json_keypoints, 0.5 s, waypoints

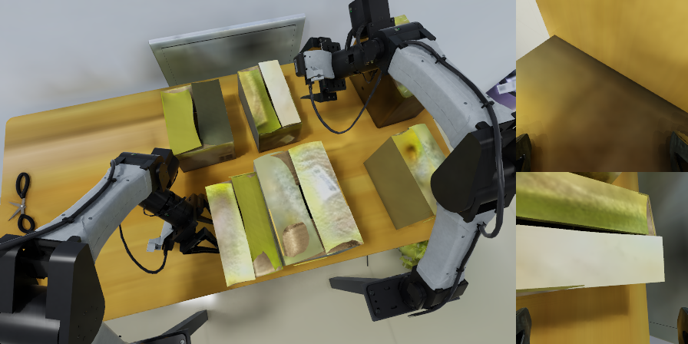R 522 -177 158, 38 61 -70, 88 0 48, 90. L 222 103 64, -51 -58 -63, 78 1 -63, 90. Camera 120 26 709, 33 -8 -94, -22 -97 0
{"right": {"points": [476.5, -249.8, 241.2, 474.0, -176.6, 131.5, 570.3, -177.0, 183.8]}, "left": {"points": [283.2, 172.9, 140.1, 264.6, 103.6, 29.3, 179.4, 102.8, 98.7]}}

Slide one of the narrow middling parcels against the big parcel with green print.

{"right": {"points": [476.4, -249.8, 241.0, 473.6, -176.6, 131.2, 570.4, -177.0, 183.7]}, "left": {"points": [288.9, 163.8, 136.4, 268.0, 90.7, 28.6, 185.2, 90.6, 100.5]}}
